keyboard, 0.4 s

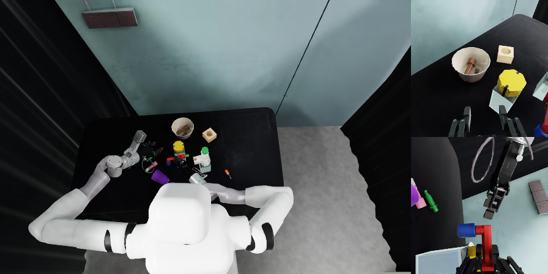R -147 1123 497, -66 10 74, 9 -97 21, 15. L -245 1116 562, 56 53 63, 77 -5 -64, 47. Camera 1296, 1 87 49, 100 -1 0

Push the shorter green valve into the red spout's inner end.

R> d11 f24 s17 i9 e1 l5 x15 L> d94 r34 s23 k12 e16 j18
